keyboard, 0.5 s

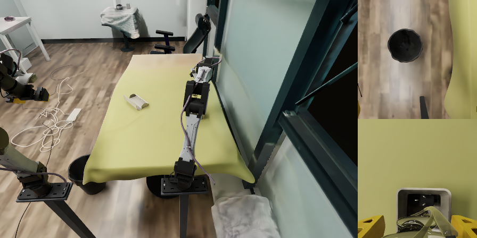R 98 635 974, -26 81 52, 92 5 38, 52. L -652 503 693, -1 89 46, 100 -2 6, 94. Camera 815, 0 66 75, 100 0 0

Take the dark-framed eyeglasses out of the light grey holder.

R> a62 f39 s82 i15 q20 j13 x6
